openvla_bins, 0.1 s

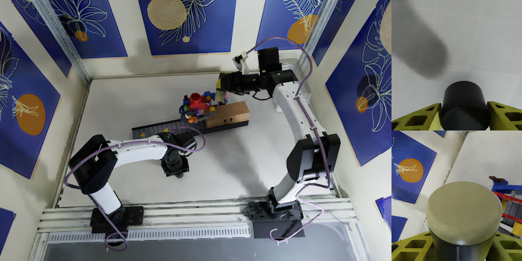R 91 -159 824, -85 1 52, 52 0 85, 35. L -72 174 960, 10 52 85, 97 -23 3, 36. Camera 941, -3 -53 -85

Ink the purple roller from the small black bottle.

125 126 127 141 127 122 64 128 128 128 128 128 128 69
